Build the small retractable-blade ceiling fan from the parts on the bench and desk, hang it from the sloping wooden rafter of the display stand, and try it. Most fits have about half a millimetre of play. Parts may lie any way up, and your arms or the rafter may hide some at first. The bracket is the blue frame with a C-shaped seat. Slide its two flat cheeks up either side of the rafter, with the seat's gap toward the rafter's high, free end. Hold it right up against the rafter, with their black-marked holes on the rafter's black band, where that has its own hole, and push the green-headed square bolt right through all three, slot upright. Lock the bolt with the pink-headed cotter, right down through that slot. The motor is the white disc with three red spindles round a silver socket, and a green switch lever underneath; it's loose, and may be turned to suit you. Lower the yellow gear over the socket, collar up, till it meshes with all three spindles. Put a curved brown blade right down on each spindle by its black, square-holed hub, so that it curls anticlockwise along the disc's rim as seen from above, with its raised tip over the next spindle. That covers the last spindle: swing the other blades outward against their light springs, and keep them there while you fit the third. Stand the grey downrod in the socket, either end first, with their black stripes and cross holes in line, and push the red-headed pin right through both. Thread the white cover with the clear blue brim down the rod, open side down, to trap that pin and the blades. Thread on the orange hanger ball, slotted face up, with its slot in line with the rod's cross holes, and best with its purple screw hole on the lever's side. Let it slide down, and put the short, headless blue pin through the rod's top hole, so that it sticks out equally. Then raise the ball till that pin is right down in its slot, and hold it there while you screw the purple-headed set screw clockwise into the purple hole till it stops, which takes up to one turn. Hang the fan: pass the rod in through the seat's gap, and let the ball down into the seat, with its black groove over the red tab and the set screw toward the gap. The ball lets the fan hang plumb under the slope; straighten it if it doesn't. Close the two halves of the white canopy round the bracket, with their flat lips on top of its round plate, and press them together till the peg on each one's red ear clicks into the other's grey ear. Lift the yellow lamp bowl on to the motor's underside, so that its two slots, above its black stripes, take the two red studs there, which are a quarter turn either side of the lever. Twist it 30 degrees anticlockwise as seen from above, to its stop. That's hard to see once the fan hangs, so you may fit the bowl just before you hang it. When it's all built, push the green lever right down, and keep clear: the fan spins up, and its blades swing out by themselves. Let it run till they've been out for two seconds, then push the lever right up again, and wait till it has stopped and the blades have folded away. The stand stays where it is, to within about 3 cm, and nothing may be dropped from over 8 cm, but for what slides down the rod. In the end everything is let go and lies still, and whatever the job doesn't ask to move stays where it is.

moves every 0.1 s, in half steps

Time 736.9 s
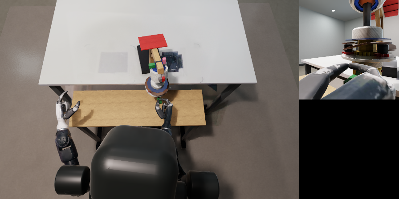C568 R511750353436476573575502566000e538763247 L400735350562477575421483559074e414761246

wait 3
R502502502
R502504502
R502508502
R504506500502498498500
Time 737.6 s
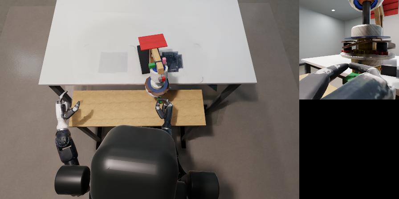C568 R511751353436476573575501566000e538763247 L400735350562477575421483559074e414761246

R502510500e518500505
R500512500
R500514500
R500512500
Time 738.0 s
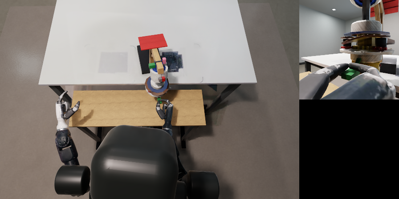C568 R512753353435476572574501567000e540763248 L400735350562477575421483559075e414761246

R500512500
R498514500
R498516500
R498514500
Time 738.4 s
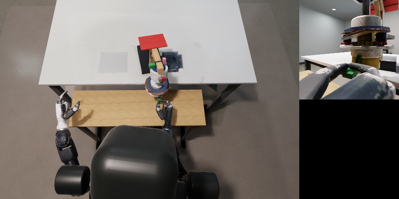C568 R512756353435476572574500567000e540763248 L400735350562477575421483559075e414761246

R498508500
Re508500504
Re508500504
hold
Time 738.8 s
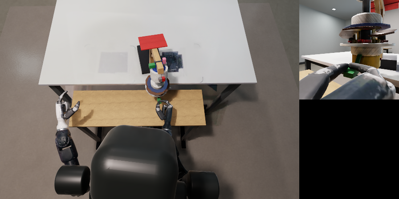C568 R512757353435476572574501567000e541763248 L400735350562477575421483559075e414761246

hold
R509500487
R519502475
R524504469
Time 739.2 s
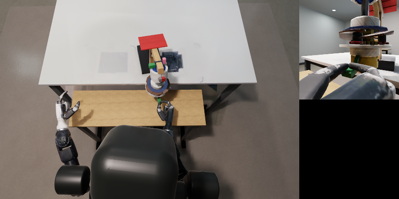C568 R514756351436475572575500566000e543763247 L400735350562477575421483559075e414761246

R526508469
R515516483
R502526498
R494530504
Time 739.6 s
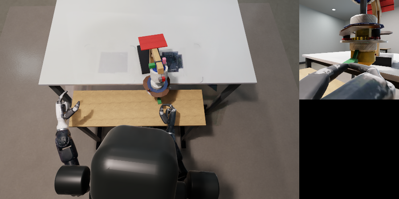C568 R517759349436476573575500566000e545763244 L400736350562477575421483559075e414761246

R494526504
R494518504
R494510502
R494508502
